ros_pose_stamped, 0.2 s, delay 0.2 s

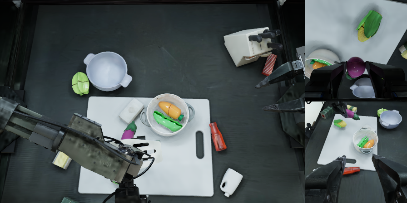R -23 -231 237, -9 89 -45, 99 10 0, 42. L -100 62 115, 29 3 -96, -11 99 -1, 33. Camera -225 13 761, 35 -2 -94, -2 -100 1
right_pose: {position: {x: -0.0231, y: -0.2314, z: 0.2370}, orientation: {x: -0.573, y: -0.632, z: -0.350, w: 0.388}}
right_gripper: {position: 0.0423}
left_pose: {position: {x: -0.0996, y: 0.0617, z: 0.1150}, orientation: {x: -0.057, y: 0.987, z: 0.004, w: 0.149}}
left_gripper: {position: 0.0327}

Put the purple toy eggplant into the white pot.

right_pose: {position: {x: -0.0231, y: -0.2313, z: 0.2373}, orientation: {x: -0.573, y: -0.631, z: -0.349, w: 0.389}}
left_pose: {position: {x: -0.0384, y: -0.0326, z: 0.1218}, orientation: {x: -0.362, y: 0.926, z: 0.007, w: 0.106}}
left_gripper: {position: 0.0000}
